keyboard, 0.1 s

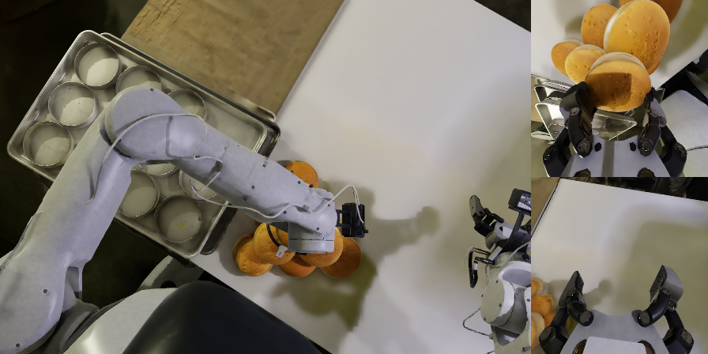R 477 977 91, 23 59 78, 96 2 -30, 119. L 73 1055 49, 0 100 0, -2 0 -100, 84. Camera 1155, 0 99 15, 100 0 0

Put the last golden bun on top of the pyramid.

L> r1 z15
